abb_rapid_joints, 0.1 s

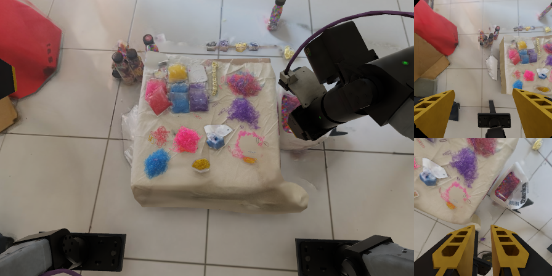R joints 24 88 72 -64 2 -10, 282 -194 141, 19 4 -98, 54 -84 7, 21. L joints 13 76 98 -82 5 12, 274 356 313, 50 2 -87, 0 -100 -2, 93. Camera 89 1 610, 31 2 -95, 2 -100 -1
T_ROB_R: MoveAbsJ [23.8,87.7,72.2,-63.8,2.4,-10.0], vmax, fine, tool0;
T_ROB_R: g_MoveTo 20.8;
T_ROB_L: MoveAbsJ [12.6,76.1,97.6,-82.3,5.1,11.5], vmax, fine, tool0;
T_ROB_L: g_MoveTo 93.0;

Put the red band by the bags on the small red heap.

T_ROB_R: MoveAbsJ [28.3,93.8,71.4,-59.3,1.9,-12.4], vmax, fine, tool0;
T_ROB_R: g_MoveTo 20.2;
